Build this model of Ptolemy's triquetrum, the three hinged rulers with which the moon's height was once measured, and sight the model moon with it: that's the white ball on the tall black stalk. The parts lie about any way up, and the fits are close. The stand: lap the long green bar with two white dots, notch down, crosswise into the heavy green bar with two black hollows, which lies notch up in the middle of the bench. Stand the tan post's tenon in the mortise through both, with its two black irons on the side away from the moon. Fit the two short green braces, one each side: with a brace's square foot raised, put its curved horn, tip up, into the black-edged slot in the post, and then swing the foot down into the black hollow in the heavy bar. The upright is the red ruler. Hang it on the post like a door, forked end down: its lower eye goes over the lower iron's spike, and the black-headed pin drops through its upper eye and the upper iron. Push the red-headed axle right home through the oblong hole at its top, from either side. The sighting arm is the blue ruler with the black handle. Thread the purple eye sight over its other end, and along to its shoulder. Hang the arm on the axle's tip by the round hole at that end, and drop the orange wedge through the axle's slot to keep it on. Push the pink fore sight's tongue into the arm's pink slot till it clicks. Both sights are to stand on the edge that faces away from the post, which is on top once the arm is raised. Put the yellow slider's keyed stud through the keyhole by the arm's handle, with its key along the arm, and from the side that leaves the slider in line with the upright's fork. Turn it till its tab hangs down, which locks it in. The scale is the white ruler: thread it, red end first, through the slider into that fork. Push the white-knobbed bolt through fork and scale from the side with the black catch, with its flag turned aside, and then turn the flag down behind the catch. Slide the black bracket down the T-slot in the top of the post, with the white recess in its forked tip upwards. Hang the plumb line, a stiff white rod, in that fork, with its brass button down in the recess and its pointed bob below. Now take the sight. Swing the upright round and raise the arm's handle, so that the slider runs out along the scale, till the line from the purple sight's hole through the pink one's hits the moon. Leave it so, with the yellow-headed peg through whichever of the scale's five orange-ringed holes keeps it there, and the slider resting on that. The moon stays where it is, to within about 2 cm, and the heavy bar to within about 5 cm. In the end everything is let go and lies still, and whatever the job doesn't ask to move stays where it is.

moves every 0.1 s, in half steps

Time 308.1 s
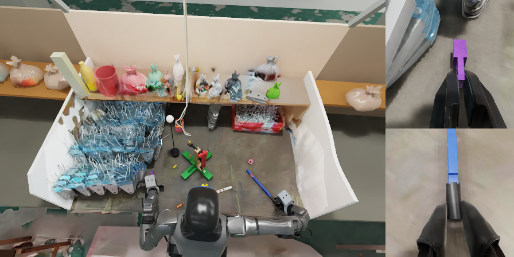C557 R610780320462572558582498557015e593722280 L445781351482550585598500521006e452758270

R517502482494504494490
R518500483494506494490
R518502483494506494490
R518502483493504496490
R518502483494504494490
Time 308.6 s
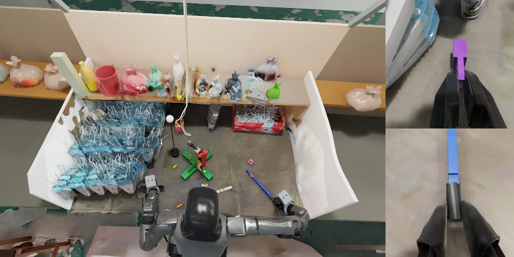C557 R609780320461572558582498557015e593722280 L445781350482550585598500520006e451758269

R518500483494506494490
R518500483494506494490
R518502483493506496490
R518502483494504494490
R518500483494506494490
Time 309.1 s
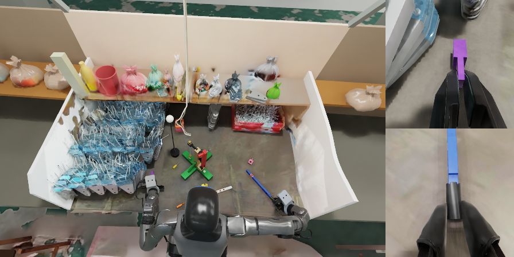C557 R609780320462572558582498557015e593722280 L445781350482550585598500520006e451758269

R518500483494506494490
R518502483494506494490
R518502483494504494490
R518502483494504494490
R518500483494504494490
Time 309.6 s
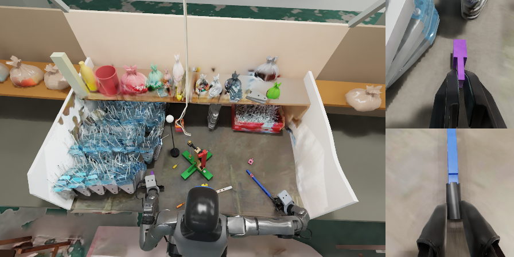C557 R610780320462572558582498557015e593722280 L445781350482550585598500520006e451758269

R518502483493506496490
R518502483493506496490
R520500484494506494490
R518500483494506494490
R518502483494506494490
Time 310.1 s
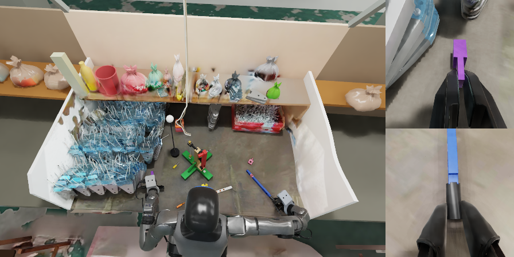C557 R610780320462572558582498557015e593722280 L445781350482550585598500520006e451758269

R518502483494504494490
R518502483494504494490
R519492482493506493490 L500490500
R522482481493506493490 L500480500499500497494
R524466482493504493490 L504460498
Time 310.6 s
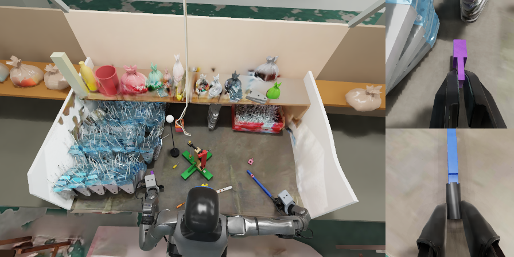C557 R610778320463573557582498557015e593720280 L445779350483550585598500520006e451757270

R527454484496504492490 L509444497499504497494
R531466497498502492490 L534434499500514500494
R533486508500498493490 L554434502499524502494
R536490533507494490490 L577430525499534504494
R538486544508492484490 L589428542502540508494
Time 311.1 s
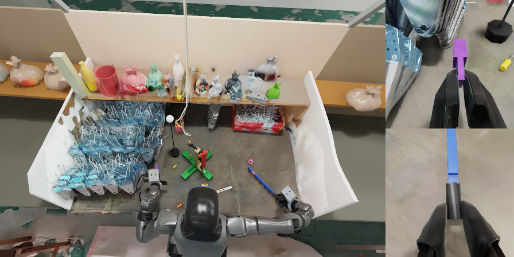C557 R612774323460572558580496560015e593722281 L453765353492548588600502508006e447757277

R522486568515490481490 L596422558506542513494
R506490581519490479490 L596426561506542516494
R487494597523490472490 L592426563505538518494e488436624
R474496605528490466490 L590426564504534519494e496420615
R457490606536488467490 L580424565503526517494
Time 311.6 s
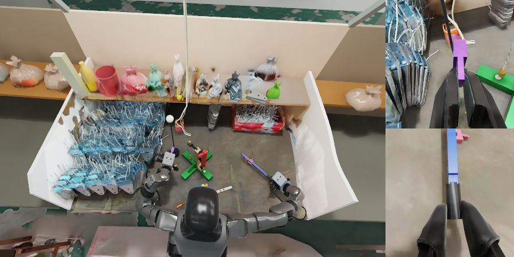C557 R607771349464563568568468566015e591727291 L476740370515536592595519477006e445744308

R450482601544488467490 L574424566503518517494
R444460595551486469490 L554430571502506518494
R439440592556486470490e497502508 L539434576502498518494e541416568
R438422583559486472490e498498506 L534446580504488515494e548428554
R435402584564488473490 L537454582507484512494
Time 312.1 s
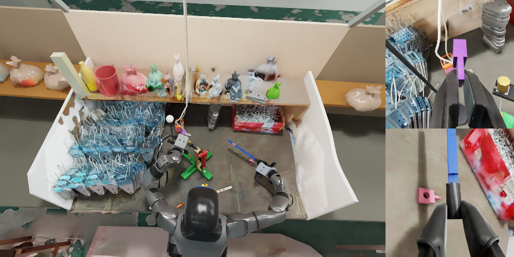C557 R592760371465539585549430552015e590725295 L489723386515532593591532474006e455727326

R432388577565490474490 L556468582505484503494
R429390568564492473490 L564472585504484501494
R428388555562494471490 L561466571497496493494
R428386548562496471490 L550456559493504488494
R432392537556498473490 L534452539491510485494
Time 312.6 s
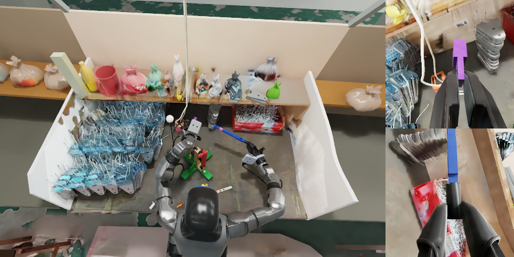C557 R574736385462504593528405516015e589722299 L504716401516534593592528474006e470716333

R437396533554500476490 L527454528492514483494
R447410525548502479490e491508518 L518458517494514484494
R453420520543504483490e490512519 L517460511497512486494
R470426513538504487490 L514468504499508490494
R476434511532504488490 L511472502500506493494
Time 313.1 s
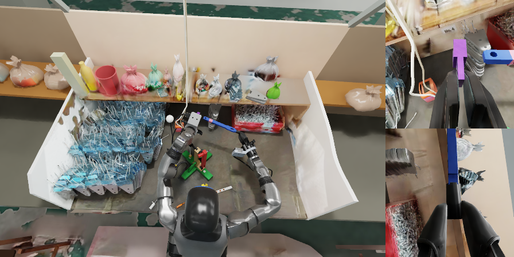C557 R561721391460482590512402486015e586723304 L507712404527537589592517465006e474709332

R486452507523504494490 L510474499
R492464504517504497490 L508476498
R500476500510502499490 L507478497
R503480499506502502490 L507476497
R506484499 L507476497
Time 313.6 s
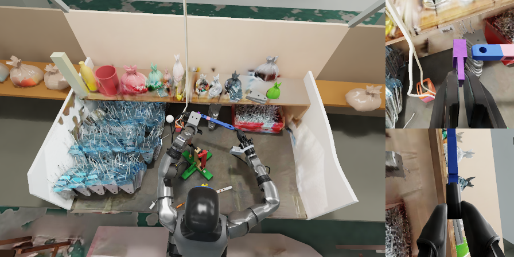C557 R559717391460477589509403479015e585723305 L507712405528538588592516464006e474708332

R506484499 L507478497
R506484499 L507476497
R506484499 L507476497
R507484500 L507476497
R507484500 L507476497
R507484500 L507476497
R507484500 L507476497
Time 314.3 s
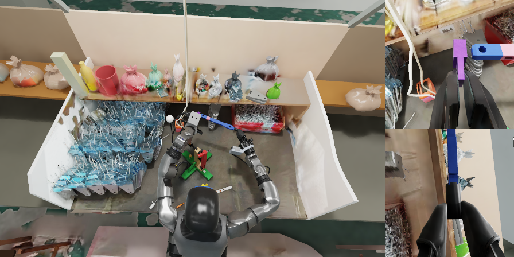C557 R559717391460477589509403479015e585723305 L507711404528538588592516464006e475708332

R507486500 L507476497
R506488499 L504484498
R506492499 L503492499
R506494499 L503494499
R504494501 L500494500
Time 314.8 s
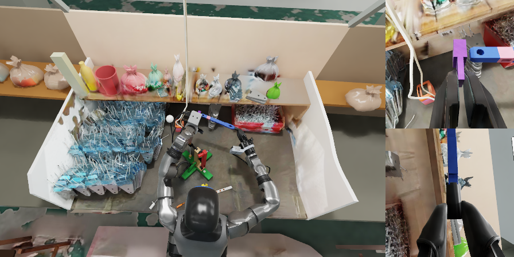C557 R559716391460476589509403478015e585723305 L508709404528536589592516464006e475707332

R504494501 L500494500
R503494499 L501496498
R503494499 L500496500
R503494499 L501496498
R503494499 L501496498
R503494499 L501496498
R503494499
R503494499
R503496499
R503496499
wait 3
L504498501503498499494
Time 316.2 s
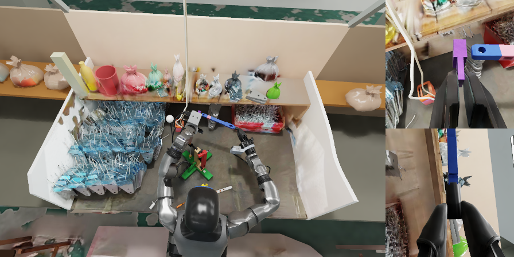C557 R559715391461475589510403477015e585723305 L508709404528536589592517465006e475707332

L512500501
L514502500
L513506499
L508506498
L508506498
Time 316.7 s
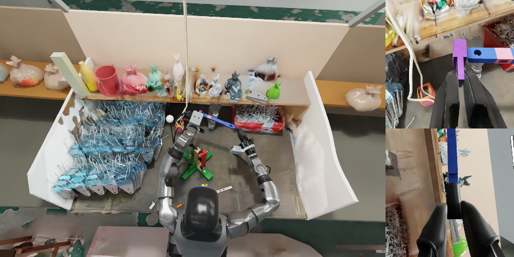C557 R560715391461475589510403477015e586723305 L509708404527534590592517466006e476707332

L509508497
L509508497
L512508496
L511510498
L512510496
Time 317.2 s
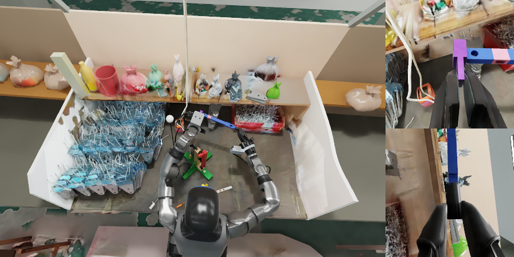C557 R560715391461475589510403477015e586723305 L510708404526534591593518467006e477707332

L513510494
L519512493
L522512493
L524512492
L528512490
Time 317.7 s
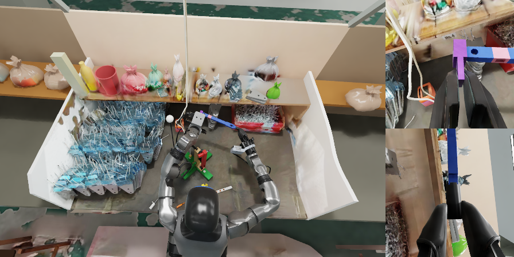C557 R560715391462475589510403477015e586723305 L511708404523533591593518470006e477708332

L534514489497506498494
L535514487497508498494
R496502499 L500500500500500500494
R496502499 L500500500
R496502499 L503502499
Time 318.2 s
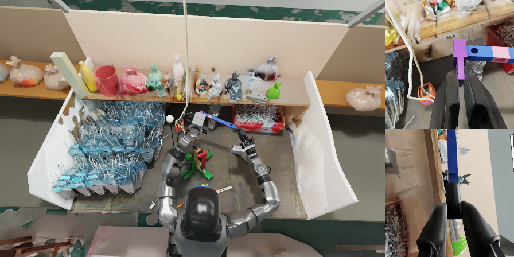C557 R560715391462475589510403477015e586723305 L511708403522533592594518471006e478708332

R496502499 L506502499
L506502499
L503502499
L502502501
L501504506498508499494
L501504510496514499494
L502504508497510501494
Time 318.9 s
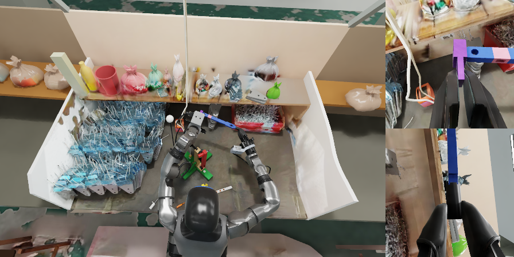C557 R560715391461475589510403477015e586723305 L511708404526534590593517467006e477707332

L502504504
L502504501
L502504501
L502504501
L502504501
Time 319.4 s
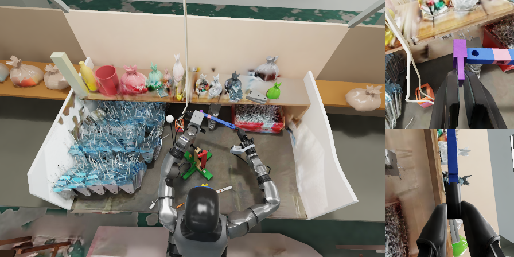C557 R560715391461475589510403477015e586723305 L510708405527534590592517466006e477707332

L503504502
L503504502
L503504499
hold
L504502498
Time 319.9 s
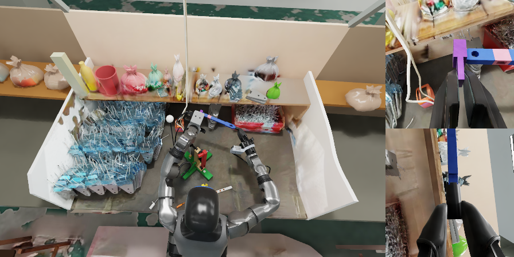C557 R560715391461475589510403477015e586723305 L510708405527534590592518466006e477707332

L503504499
L503504499
L503504499
L503504499
L503504499
L503504499
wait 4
L502500497
L504500493
L506500494
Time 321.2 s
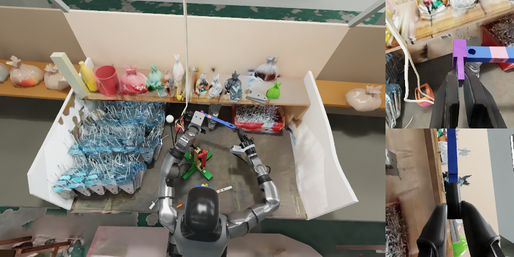C557 R560715391461475589510403477015e586723305 L511709404528534590592518465006e477707332

L506500494
L508500496
L513500494
L513502494
L513502494
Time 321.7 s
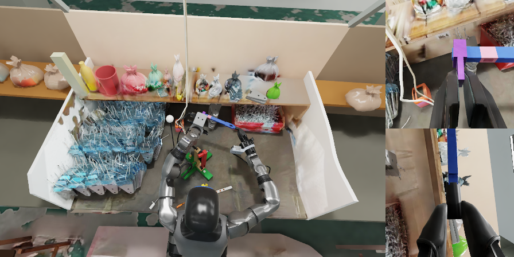C557 R560715391461475589510403477015e585723305 L514709403528534590592518465006e478708332

L513502494
L512502496
L511502495
L512502496
L513500494
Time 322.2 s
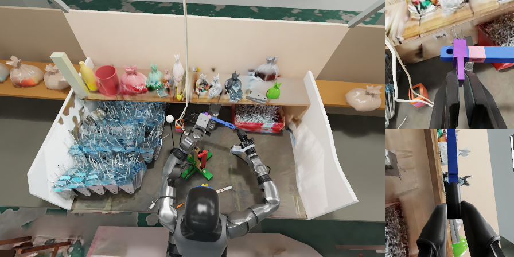C557 R560715391461475589510403477015e585723305 L517710402528534590592518465006e480709332

L512500496
L511500495
L511500495
L511500495
L513502494
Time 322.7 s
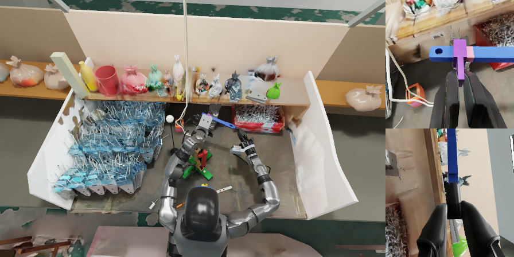C557 R560715391461475589510403477015e585723305 L520711401528534590592518465006e481709332

L513502494
L512502496
L512502496
L512500496
L509500497
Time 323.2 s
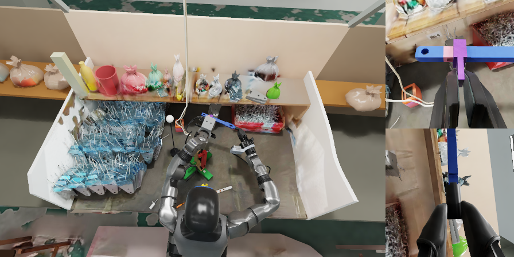C557 R560715391461475589510403477015e585723305 L523711399528534590592518464006e484710332

L509502497
L509500497
L512502496
L512502496
L509500497
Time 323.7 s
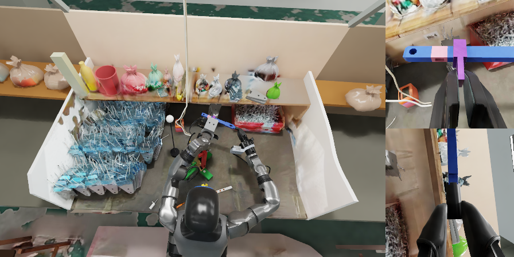C557 R560715391461475589510403477015e585723305 L526712398528534590592518464006e485710332

L509500497
L511502498
L511500498
L509498497
L509498497
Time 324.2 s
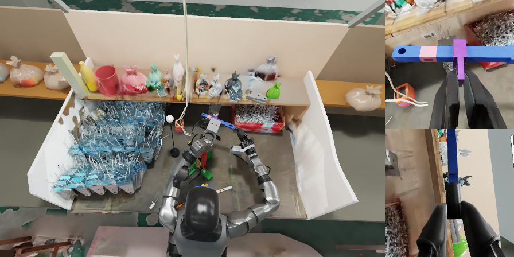C557 R560715391461475589510403477015e586723305 L529713397528534590592518464006e487711332

L511498495
L511498495
L512498496
L512498496
L509498497
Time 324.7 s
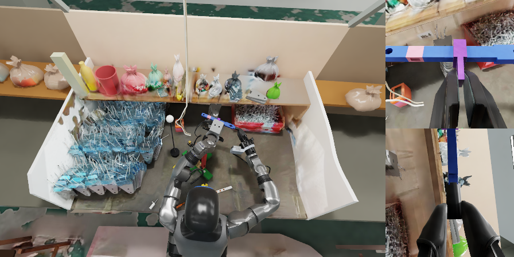C557 R560715391461475589510403477015e586723305 L533714396528534590592517464006e490711331

L509498497
L509498497
L511498498
L511498498
L509498497
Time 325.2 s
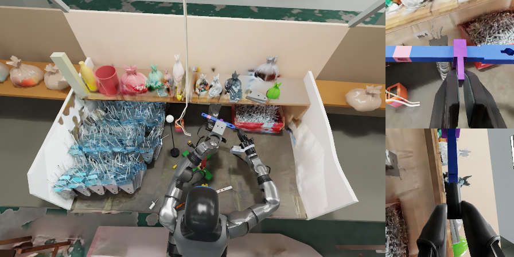C557 R560715391461475589510403477015e586723305 L536714395529535589592517464006e492711330

L509498497
L509498497
L509500497
L508498498
L509498497
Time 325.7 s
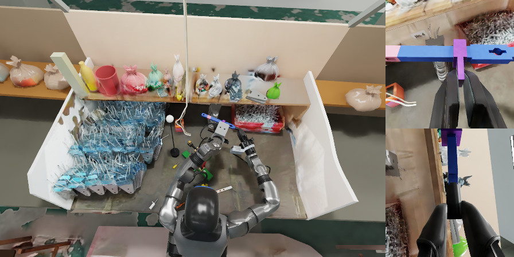C557 R559715391461475589510403477015e586723305 L539715393529535589592517464006e494711330

L508498498
L508498498
L508498498
L508498498
L507498497
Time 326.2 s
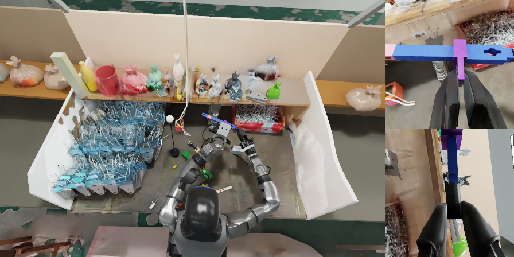C557 R560715391461475589510403477015e586723305 L540715393527534590592517466006e496710329

L506498499
L504498498
L504498498
L505498496
L505498496
L504498498
L504498498
L504498498
L504498498
L504498498
L504498498
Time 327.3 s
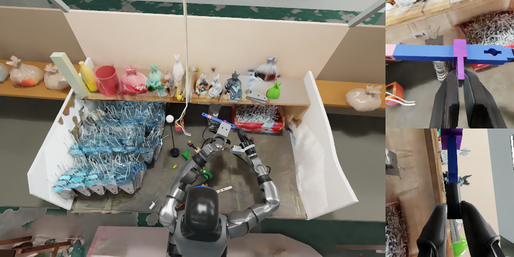C557 R560715391461475589510403477015e586723305 L541715393527534590593517466006e496710329

L504498498
L504498498
L504498498
L504498498
L504498498
L504500498
L504498498
L504498498
L504500498
L504500498
L504498498
L504500498
L504500498
L504498498500500500522
L504500498500502500522
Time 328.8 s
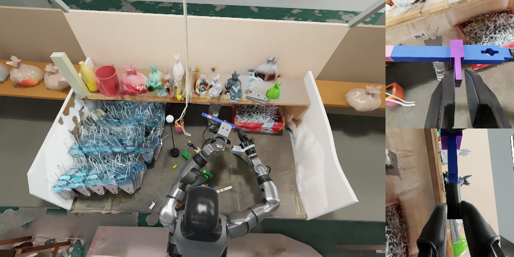C557 R560715391461475589510403477015e586723305 L542715393528534590592518464018e497710328

L500500500500500500516
L491498503
L489500505
L489500505
L488502507
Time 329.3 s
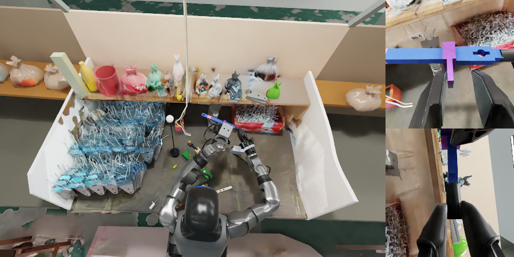C557 R560715391461475589510403477015e586723305 L543715392529534589591518463027e497710328

L488500499
L488498492498496499500
L485494476
L480488465
L469476449503504499500
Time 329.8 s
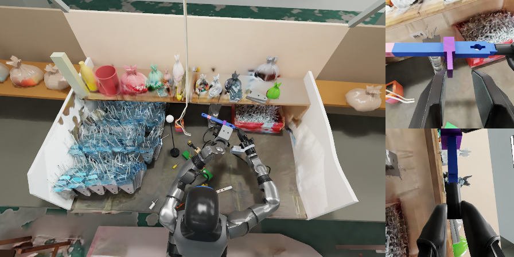C557 R560715391461475589510403477015e586723305 L541713387529534590591518464027e494713330

L459468439510510499500
R499506494498498503490 L445464442521524497519
R497516491494494506490 L439460448531536497519
R490538479484488513490 L433466456537540498510
R487554470477484521490 L440472456538544501500
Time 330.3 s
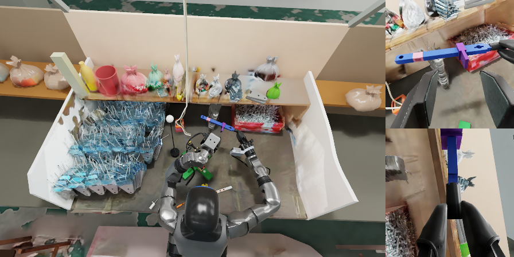C557 R558719389458478588516403483015e586724304 L529707376549518585582525448045e477722332

R476576453465476532490 L441480459537540503500
R469588441457472539490 L442480461537536503500
R466596432452470543490 L444484458538532504500
R464598428450470546490 L439484458540530505500
R466592427451474549490 L440484453549528513500
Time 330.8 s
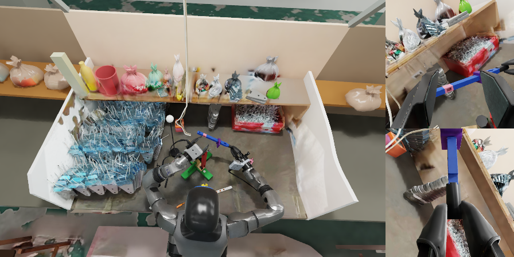C557 R553737377447491584541410516015e589726297 L517706368569503572565542436045e454727326

R469586427451480552490 L441480451557526519500
R477570430454488556490e507526461 L448482451563522527500
R485558432454496558490e508524459 L452486454566518534500
R481536437460498560490 L457496457567514540500
R474524437463496559490 L460504459566512541500
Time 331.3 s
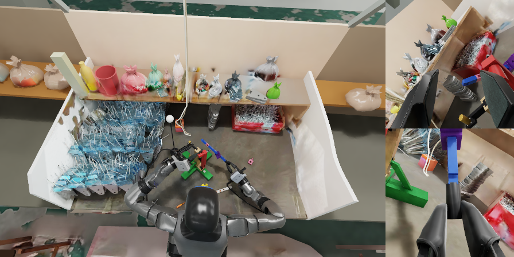C557 R548753361443496582572450547015e591732289 L505708357583496556536581453045e437729308

R476524439464498555490 L473516465563508542500
R477528437464498551490 L479526474560504540500
R493520445473502544490 L489532483552502537500
R508512452479506543490 L496538492545500534500
R509504451486504536490 L499534497536498526500
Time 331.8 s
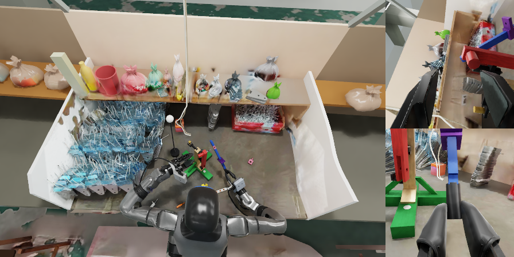C557 R546756350447492585585488552015e591733284 L504715351587499549508599488045e433730300

R504500447491502532490 L499536502526496522500
R499500454495498523490 L498524503517496514500
R497500462497498515490 L497518505511496509500
R493504474496498507490 L495512504504498505500
R492508480495496504490 L495508504
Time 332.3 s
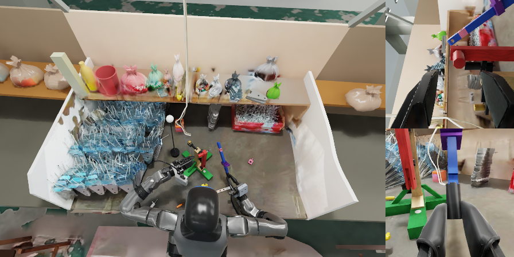C557 R547755345451487586587499550015e591733281 L505719351587502549499600499045e433730300

R493510486494496501490e499504487 L494504506
R494512487494496501490 L492502509
R495508489 L490502508
R493504488 L491502506
R493510488 L491502506
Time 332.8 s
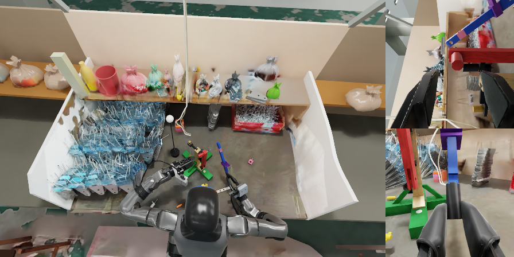C557 R547755345450487586587499550015e591734280 L505719351587502548498600499045e433730300

R496510488 L492500509
R496510488 L492500509
R496510488 L490500508
R496510488 L491502506
R496510488 L491500506
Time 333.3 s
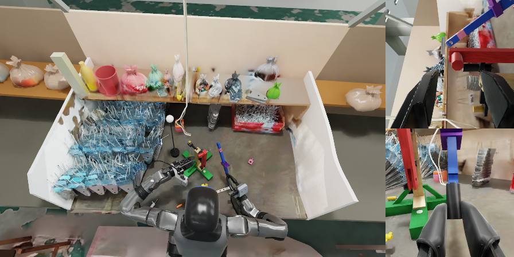C557 R547755345450486586586499550015e591734280 L505719351587502548498600499045e433730300

R496510488 L490500508
R496510488 L490500508
R495508489 L490500508
R496506492 L492502509
R496506492 L492502509
R496506492 L492502509
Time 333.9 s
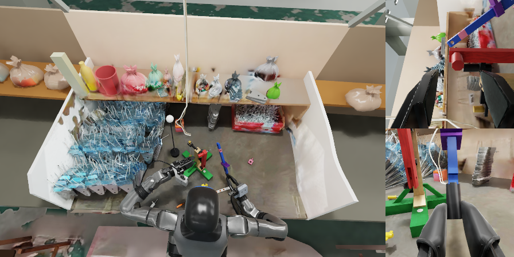C557 R547755344450487586586500550015e591734279 L505719351588502548498600499045e433730300

R497506491 L491500506
R497508491 L491500506
R496508492 L490500508
R496508492 L490500508
R496508492 L490500508
R496506492 L490500508
R496506492 L490502508
R497506493 L492502509
R497508493 L497502512
R498508492 L502502516501494498500
R497506493 L513504523499494497500
R497506493 L522506532501494496500
